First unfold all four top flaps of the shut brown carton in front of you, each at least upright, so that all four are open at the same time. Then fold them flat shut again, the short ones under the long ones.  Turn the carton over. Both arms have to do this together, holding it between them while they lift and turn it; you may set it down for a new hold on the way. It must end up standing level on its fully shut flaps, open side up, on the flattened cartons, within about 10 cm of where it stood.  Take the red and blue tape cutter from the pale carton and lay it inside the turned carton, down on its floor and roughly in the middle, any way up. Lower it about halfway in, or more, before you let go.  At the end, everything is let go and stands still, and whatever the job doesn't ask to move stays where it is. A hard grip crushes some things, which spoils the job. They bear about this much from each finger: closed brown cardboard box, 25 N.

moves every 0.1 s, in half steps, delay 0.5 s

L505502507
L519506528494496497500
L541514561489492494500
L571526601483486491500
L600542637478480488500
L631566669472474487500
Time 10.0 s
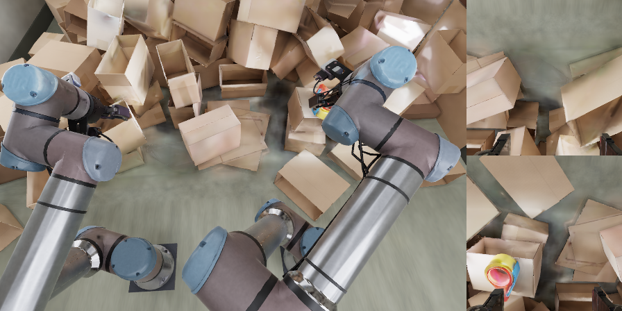C559 R570648378498587550400501494087 L404649370500588548400501497087

L658592690466468487500
L630580653473474491500
L645604658471472492500
L660630658471470494500
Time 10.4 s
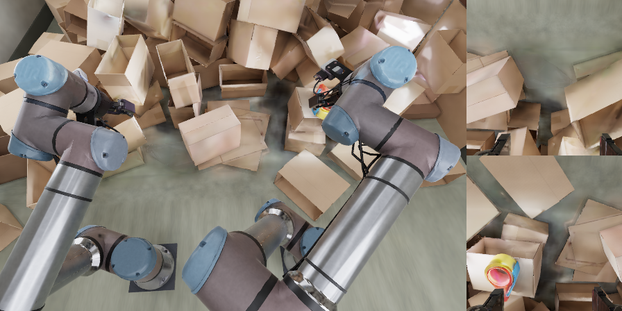C559 R570648378498587550400501494087 L407650374500589546400503495087

L629608624476476496500
L645634629474472497500
L654654625474472499500
L622628596480478498500
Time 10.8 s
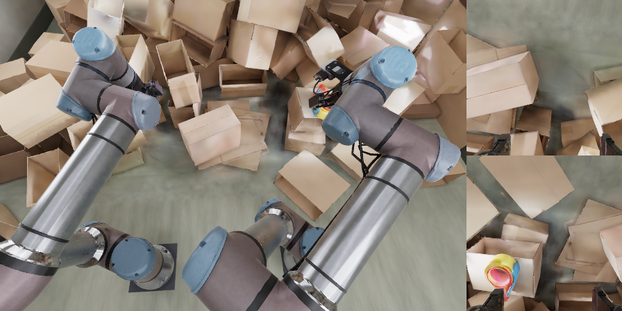C559 R570648378498587550400501494087 L424659396501594533402507482087

L629642591480476500500
L621644580479476502500
L613640570481478503500
L592616554485482503500
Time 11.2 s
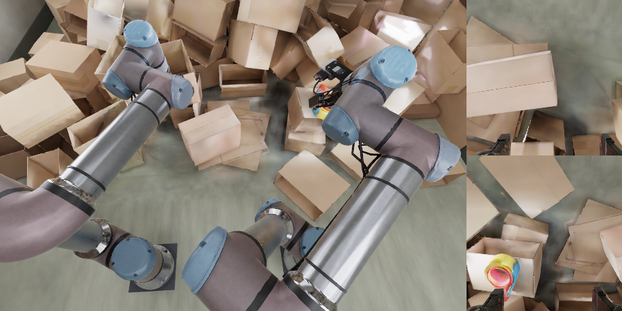C559 R570648378498587550400501494087 L441674413499597523405506471087

L562582536489488502500
L539550522494494501500
L520526512
L511512506
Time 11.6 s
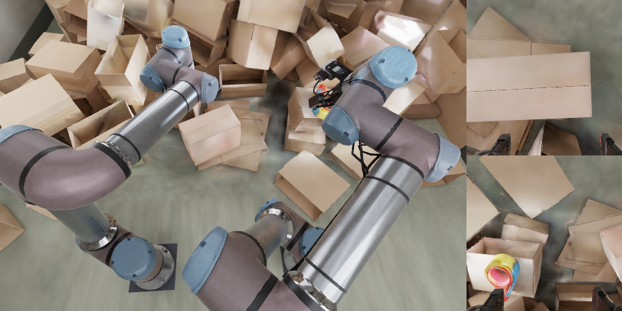C559 R570648378498587550400501494087 L456690425498599513408503461087

L506506503
L504502501
hold
hold
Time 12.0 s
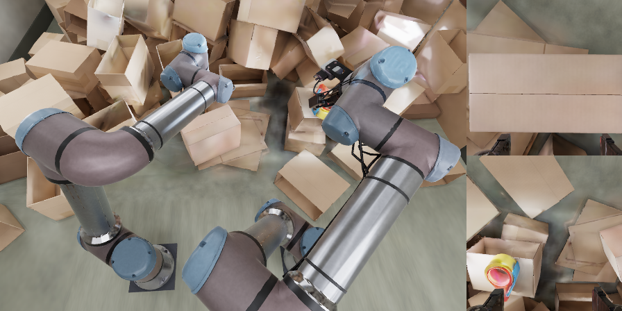C559 R570648378498587550400501494087 L465702430496600508411500455087

hold
R499500504500498500500
R496502511498490500500
R493504525496480499500
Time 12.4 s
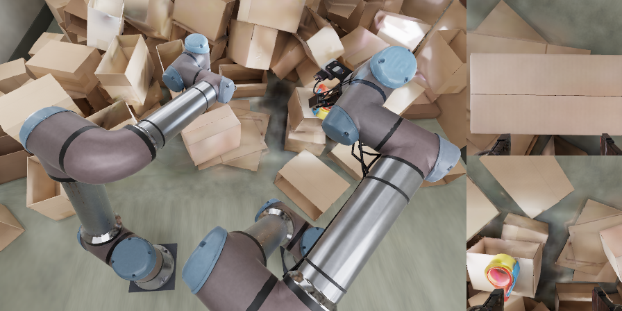C559 R570648378498587550400501494087 L466703430496600507411500455087

R488508543494466499500
R480512561492452499500
R471520578490438498500
R461528597488426498500
R450540613488414500500
R439552627490404500500
R425566637491396502500
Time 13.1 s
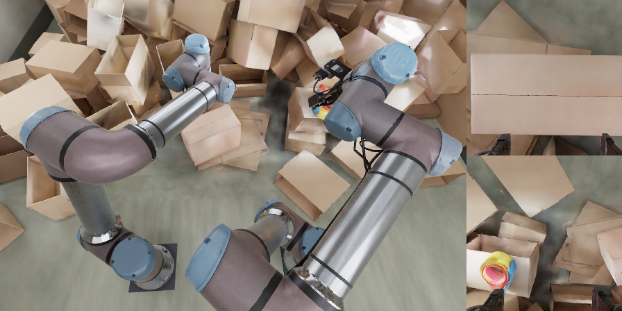C559 R570648381495587548401502487087 L466703430496600507411500455087

R412582644493390505500
R397598647495386507500
R381614647496382509500
R366630642497382514500
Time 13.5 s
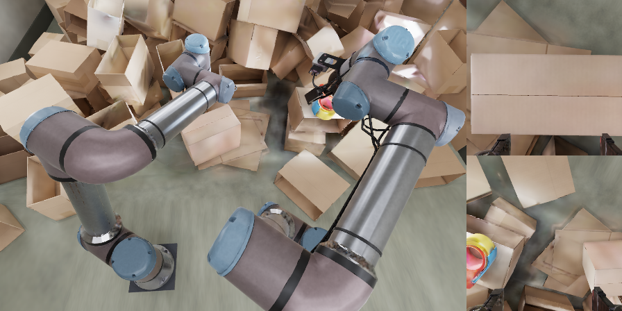C559 R566651391483590541409501459087 L466703430496600507411500455087

R353644633499384516500
R343654623501386518500
R337662608502392521500
R336666593504398523500
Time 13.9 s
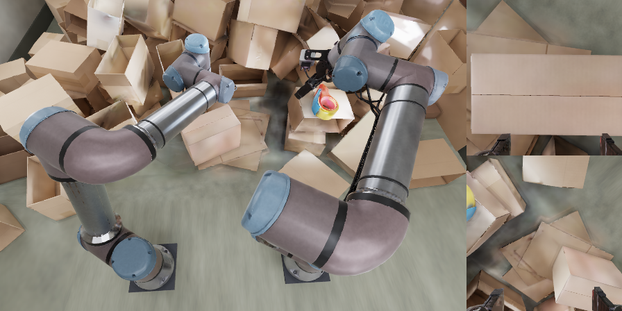C559 R556660408466590526436498424087 L466703430496600507411500455087

R339664576504406523500
R347658559504414523500
R360646543502426523500
R376628530502436521500
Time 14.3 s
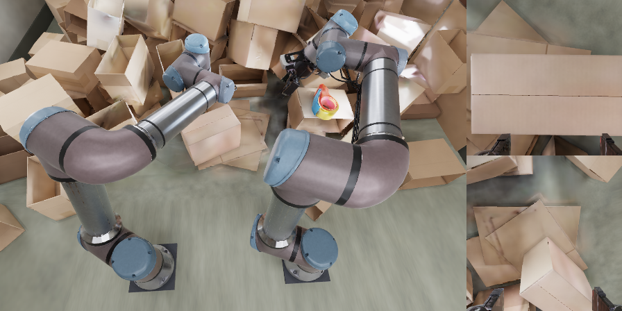C559 R540676425453588505479495402087 L466703430496600507411500455087

R399606520501450516500
R426578513502464513500
R452552507500478508500
R473530505501488506500
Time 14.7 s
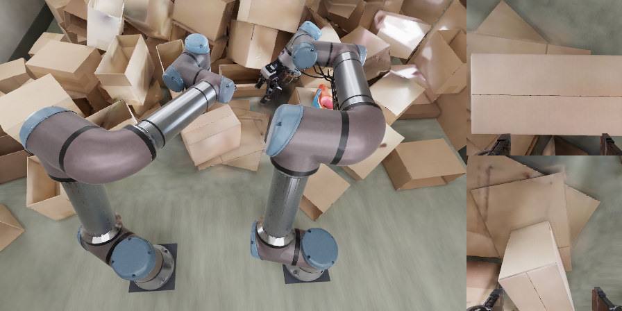C559 R523693434447584488516496401087 L466703430496600507411500455087

R485516503499494504500
R492508500
R496504501
hold
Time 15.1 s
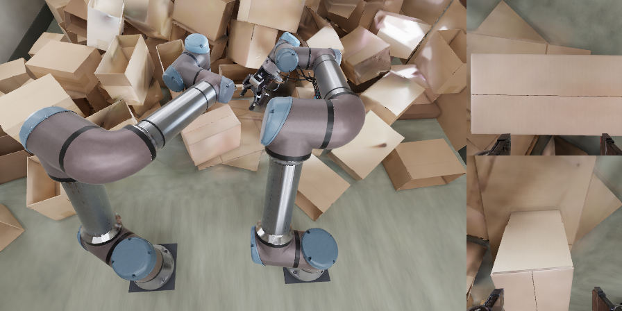C559 R508709437445580474541499409087 L466703430496600507411500455087

hold
hold
hold
hold
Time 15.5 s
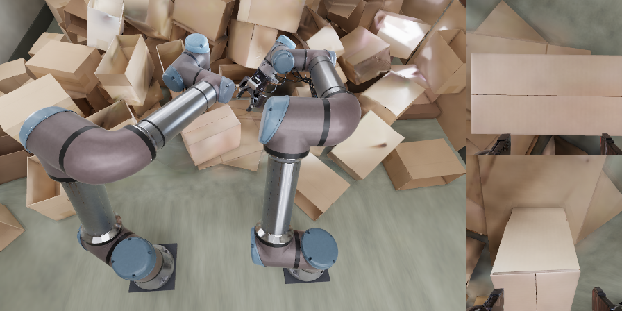C559 R506711438445579472545500411087 L466703430496600507411500455087

hold
R498506500500500498460 L500512500500500500460
R498512500500500498460 L500524500500500500460
R496518499500500498460 L500536500500500500460
R496524499 L498546500
R496526499500500500460 L498548500500500500460
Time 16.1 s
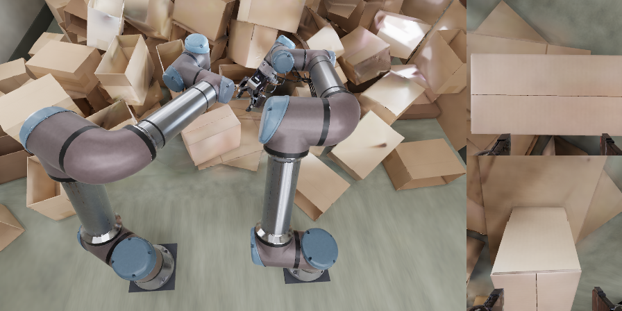C559 R505712438445578472545500411087 L466703430496600507411500455087

R496526499500500500460 L498548500500500500460
R496524497500500500460 L498546500500500500460
R496522497500500500460 L498542500500500500460
R496516497500500500466 L498532500500500500468
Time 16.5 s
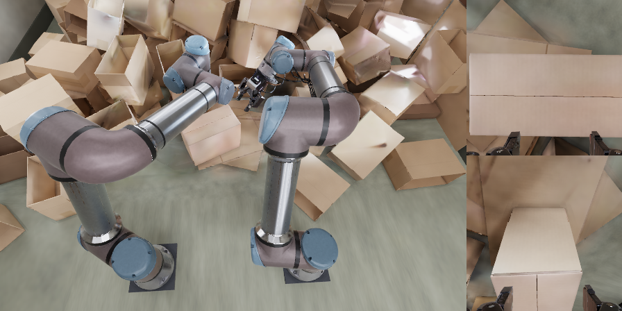C559 R505712438445579472545500411072 L466704430496600508411500455071

R496514499500500500481 L498530500500500500484
R496514499500500500492 L500528500500500500492
R496514499500500500493 L500526500500500500493
R496514499 L500526500
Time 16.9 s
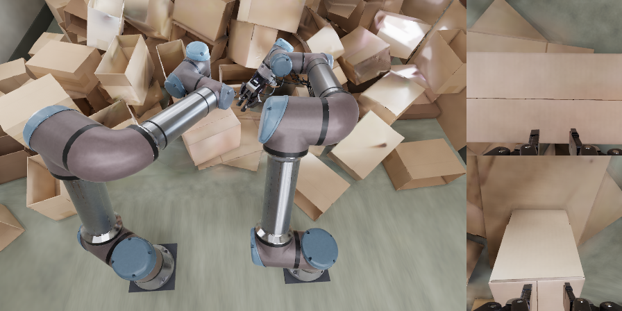C559 R505715438445579472545500411026 L466710430496600508411500455025

R496514499 L500524500
R498512500 L500522500
R498512500 L500522500
R498510498 L500520498
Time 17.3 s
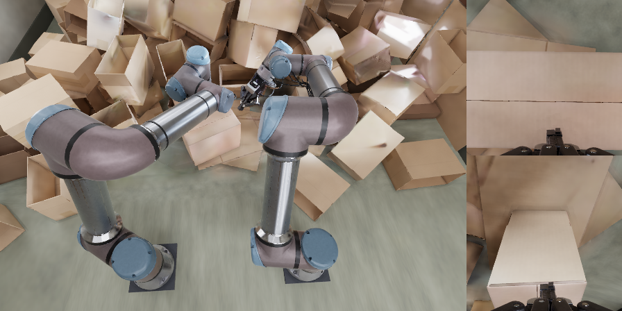C559 R504717438445579472545500411001 L466713430496600508411500455001

R498510498 L500518498
R498510498 L500516498
R498508500 L500514500
R498508500 L500514500
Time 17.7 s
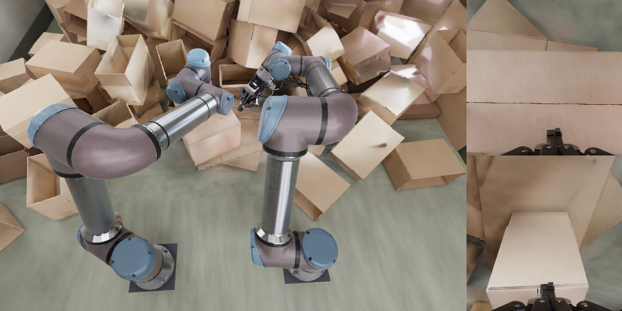C559 R504719438445579472545500411000 L466716430496600508411500455000

R498506500 L500514500
R498506500 L500512500
R498506498 L500512500
R500506498 L500512500
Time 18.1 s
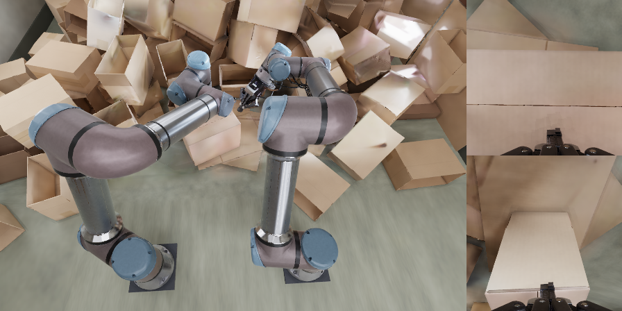C559 R504720438445579472545500411000 L466718430496600508411500455000

R500506498 L500512500
R500506500 L500512500
R500506500 L500510500
R500506500 L500510500
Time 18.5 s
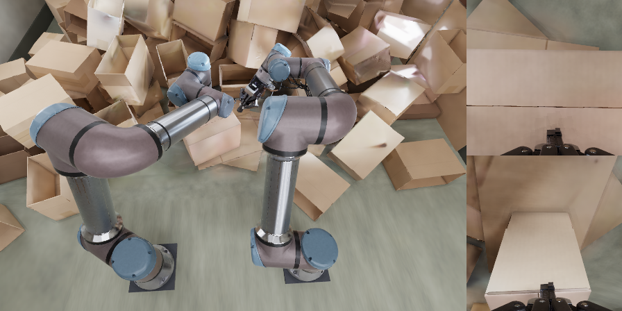C559 R503720438445579472545500411000 L466719430496600508411500455000

R498506500 L500510500
R498504500 L500510500
L500508500
L500508500
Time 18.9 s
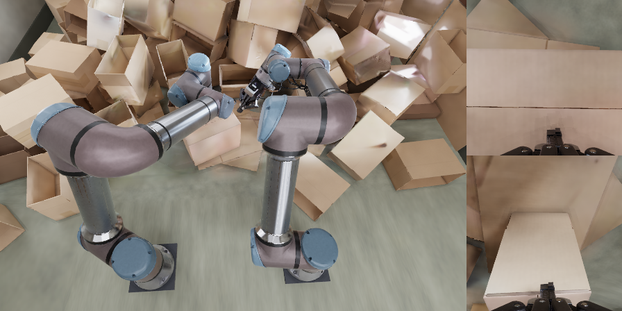C559 R503721438445579472545500411000 L466720430496600508411500455000

L500506500
L500504498
hold
hold
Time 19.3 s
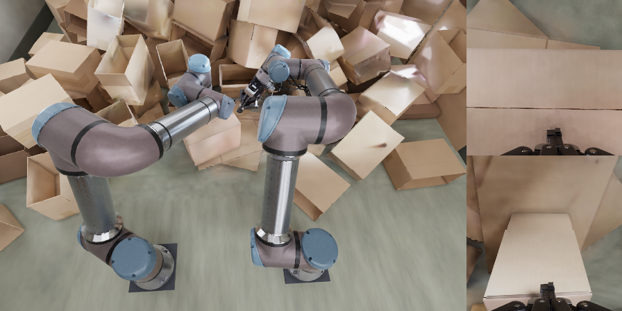C559 R503722438445579472545500411000 L466721430496600508411500455000

hold
hold
hold
L500500500
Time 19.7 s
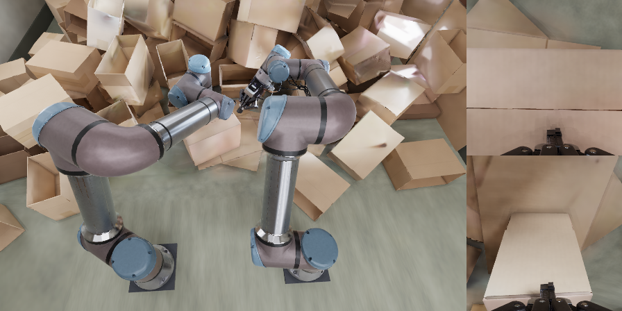C559 R503722438445579472545500411000 L466722430496600508411500455000

L500502500
L500504500
L500504502
L500506502
L500506500
L500506500
L500508500
L500508500
L500508500
L500508500
L500508500
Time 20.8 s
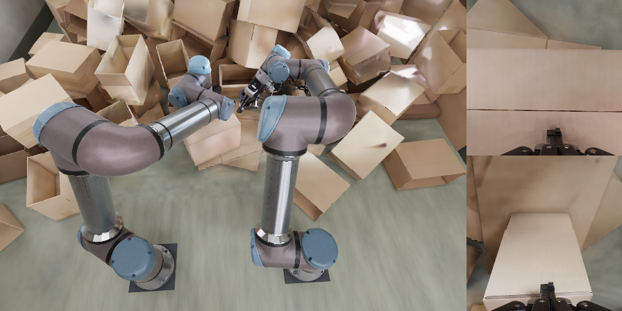C559 R503722438445579472545500411000 L466723430496600508411500455000

L500500500
hold
L500498500
L498496498
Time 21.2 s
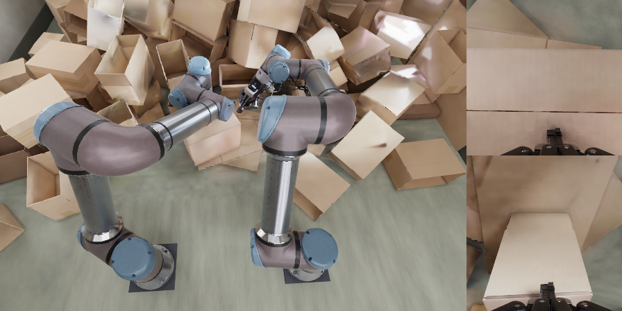C559 R503722438445579472545500411000 L466723430496600508411500455000

L498494498
L498492500
L498492500
L500490502
L500490502
L499490504
R500506498 L500492502
R498512498 L500492502
R499518496 L500494502
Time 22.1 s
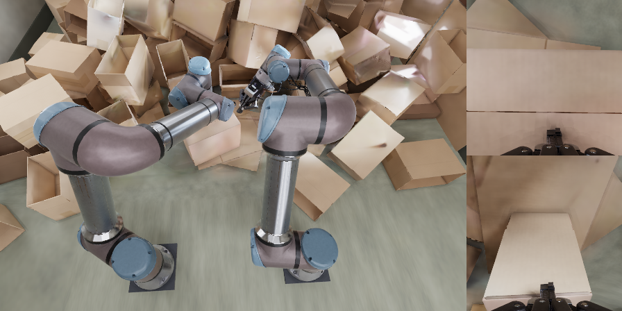C559 R503722438445579472545500411000 L465723430496600508411500455000

R497522495 L500494502
R497522493 L500494502
R497520495 L500496502
R497518495
R497518495
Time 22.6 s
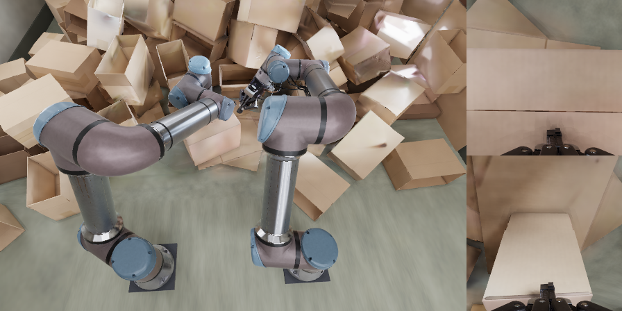C559 R503722438445579472545500411000 L466723430496600507411500455000

R497514495
R495512495
R493510495
R493508497
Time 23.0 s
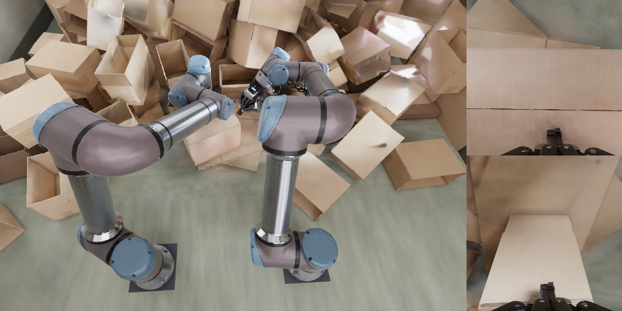C559 R503724437445579472545500411000 L466722430496600508411500455000

R493508497
R493508497
R493508497
R493506497
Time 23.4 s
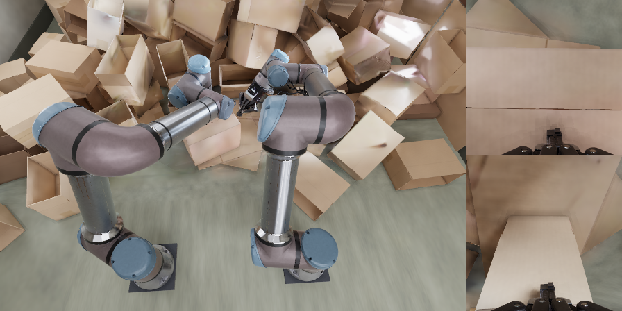C559 R503726437445579472545500411000 L465722430496600508411500455000

R493504497
R491504494
R491502494
R491500494
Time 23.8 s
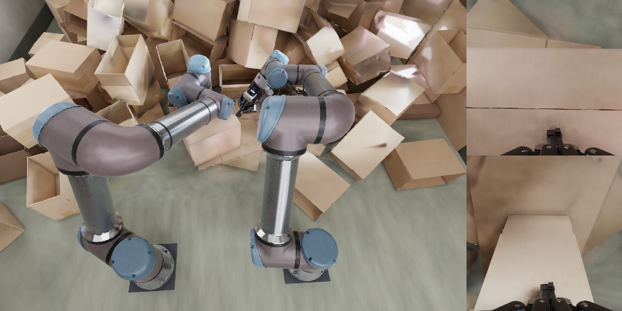C559 R502727436445579472545500411000 L465722430496600508411500455000

R494500497
R494498497
R494496499
R496496499
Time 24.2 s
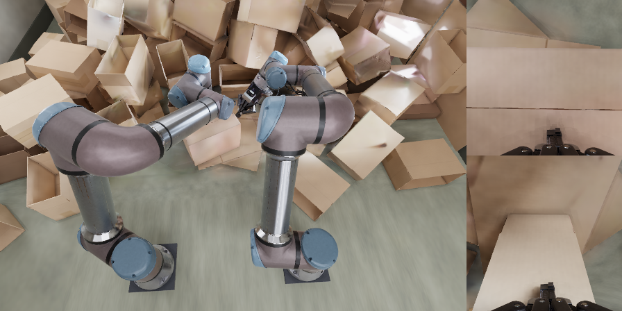C559 R501727436445579472545500411000 L465722430496600508411500455000

R496496499
R498496500
hold
hold
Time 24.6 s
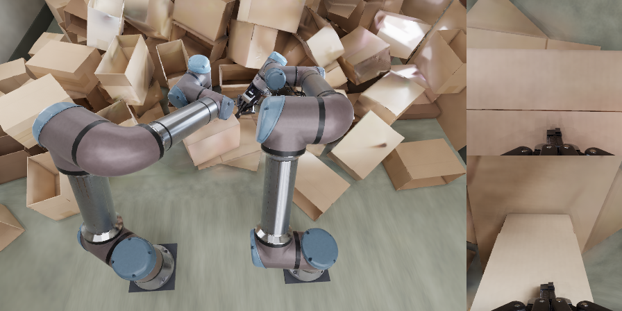C559 R500728435445579472545500411000 L465722430496600508411500455000

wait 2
L500504500
L500510500
L500512500
L500510500
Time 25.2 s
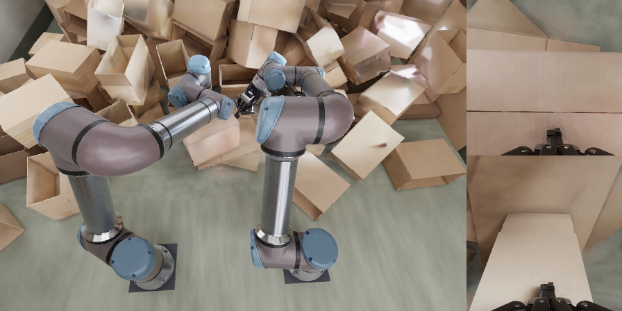C559 R500727435445579472545500411000 L465722430496600508411500455000

L500508500
L500504500
R498500500
R496500497
R496500497
R494498497
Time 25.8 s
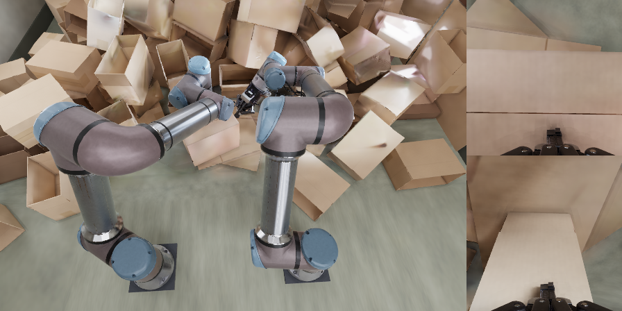C559 R500727435445579472545500411000 L465723430496600508411500455000

R494494497
R493492495
R495488495
R495486495
R495482493
R497480493
R497478493
R500478492
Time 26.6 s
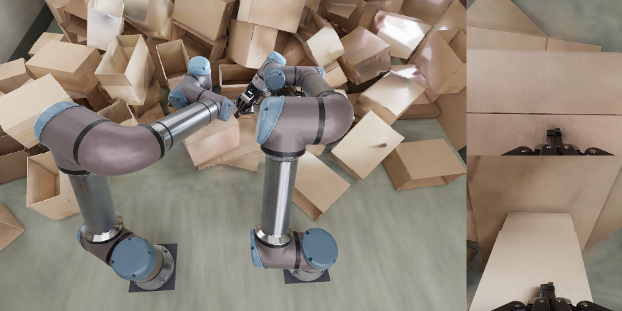C559 R499727435445579472545500411000 L465724430496600508411500455000

R499482494
R501482494
R501484494
R503484493
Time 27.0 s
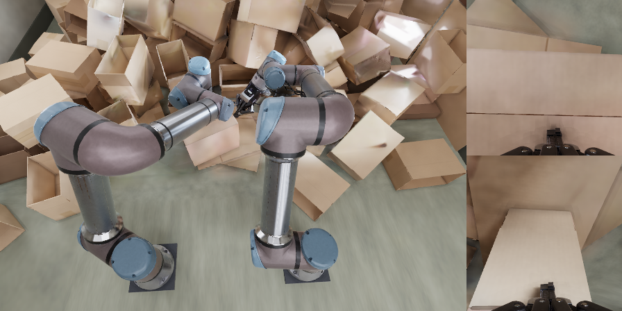C559 R499725434445579472545500411000 L465724430496600508411500455000

R503486493
R503488493
R503488493
R503490494
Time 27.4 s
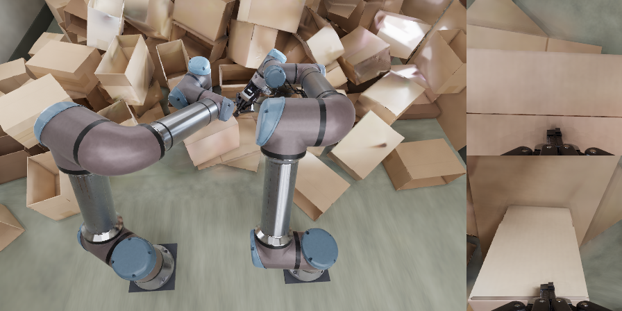C559 R499723433445579472545500411000 L465724430496600508411500455000

R503490494
R505492495
R505492495
R505494495
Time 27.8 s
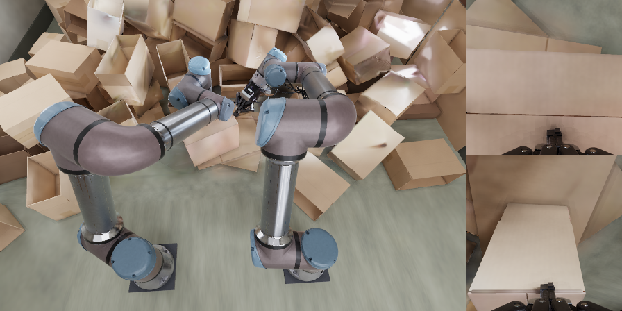C559 R499721433445579472545500411000 L465724430496600508411500455000

R503494494
R503494494
R503494494
R505494495
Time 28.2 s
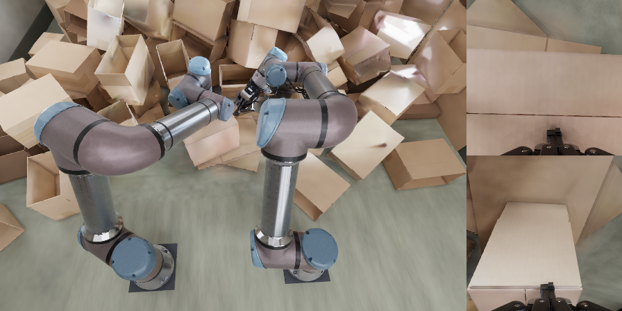C559 R499720432445579472545500411000 L465724430496600508411500455000

R505494495
R505494495
R505494495
R503494494
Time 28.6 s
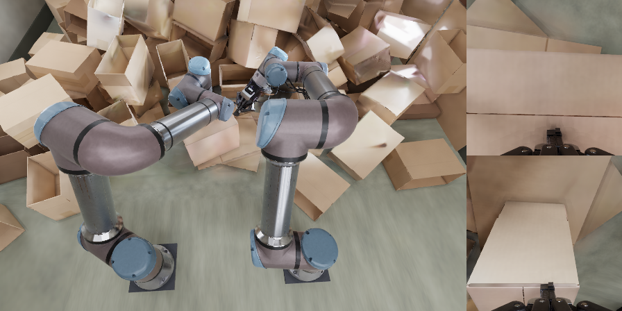C559 R499719431445579472545500411000 L465724430496600508411500455000

R503496496
hold
hold
hold
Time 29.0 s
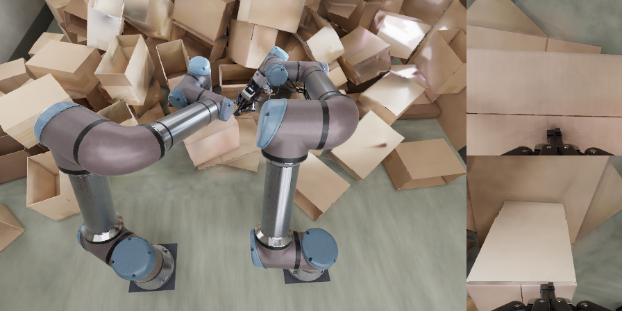C559 R500719431445579472545500411000 L465724430496600508411500455000

hold
R505500507 L502492500
R509500516 L504484501
R510502520 L511482504
R510506522 L519482506
R508508520 L525482509
R509510518 L529486509
R507510516 L529490509
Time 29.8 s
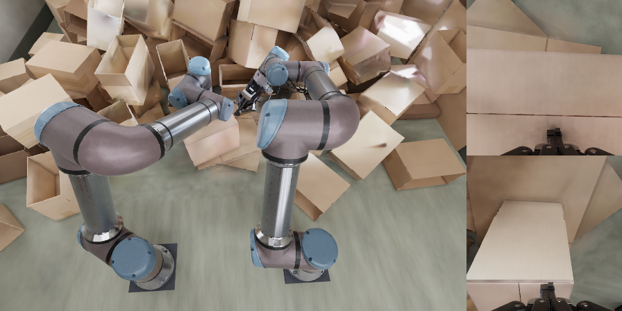C559 R500718430445579472545500411000 L465724430496600508411500455000

R505508515 L527492509
R506508513 L525494509
R504508511 L521496508
R502508511 L519496508
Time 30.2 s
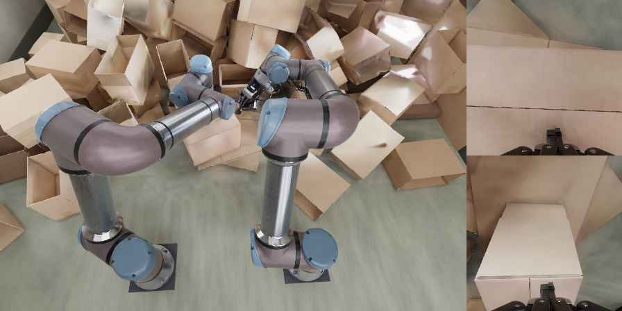C559 R501718433445579472545500411000 L467722430496600507411500455000

R500508508 L517498507
R500508508 L517498507
R501508506 L515498507
R501508506 L513498505
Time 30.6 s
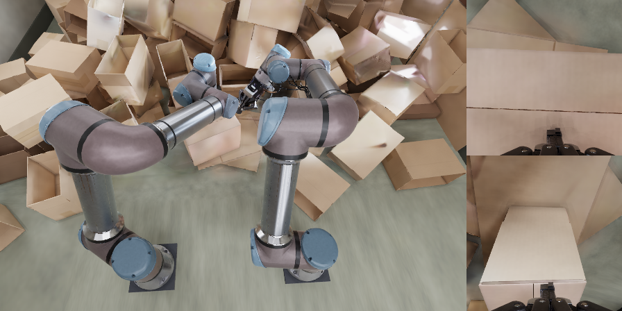C559 R502719434445579472545500411000 L470721431496600507411500455000

R501506506 L513498505
R501506506 L511498504
R501506506 L511498506
R499506506 L509498506
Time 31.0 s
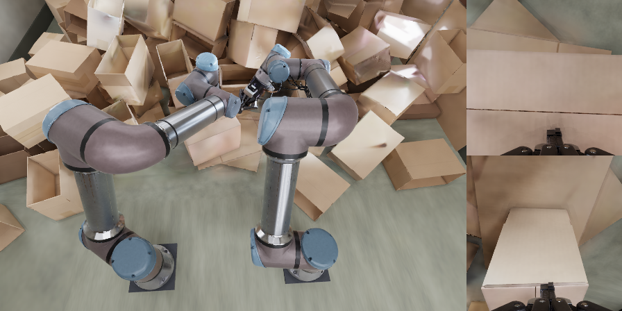C559 R502719435445579472545500411000 L473721432496600507411500455000

R499506506 L509498506
R499506506 L509498506
R499506506 L509498506
R499506506 L509498506
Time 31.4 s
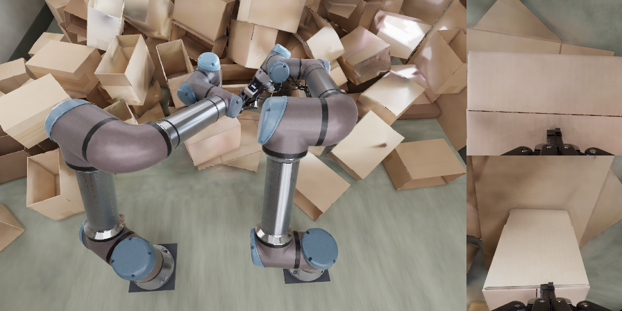C559 R502720436445579472545500411000 L474721432496600507411500455000

R499506506 L507498505
R499504504 L507498503
R500506502 L506500503
R500506502 L504502503
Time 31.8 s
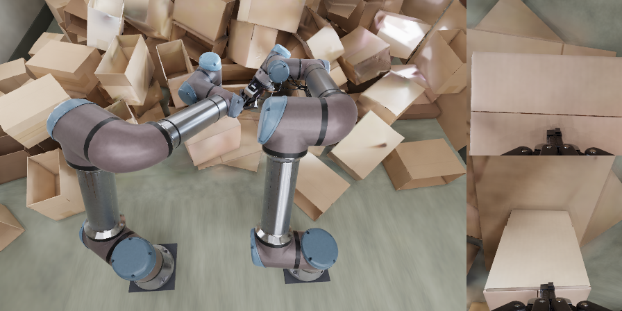C559 R503720436445579472545500411000 L475721432496600507411500455000

R500506502 L504502503
R500506500 L501502504
R500504500
hold
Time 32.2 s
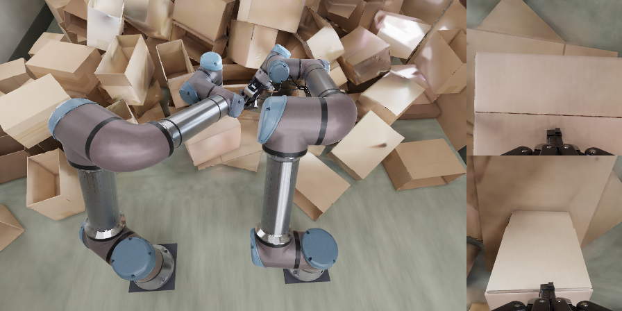C559 R503721437445579472545500411000 L476722433496600507411500455000

hold
hold
hold
hold
